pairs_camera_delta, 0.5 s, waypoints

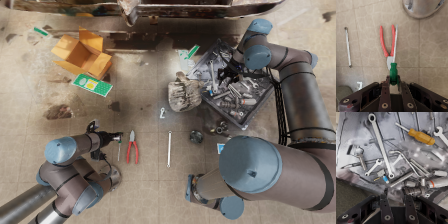R 331 -166 716, -5 50 86, 97 23 -7, 39. L -274 126 679, 24 1 97, -97 -2 24, 21. Camera 814, -2 -16 -99

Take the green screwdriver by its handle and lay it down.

R: position x=-12 y=-73 z=+59 rotation rx=+17.6 ry=-1.4 rz=-14.0 | L: position x=-69 y=+12 z=+63 rotation rx=-7.1 ry=-10.9 rz=+1.8 grip=-21
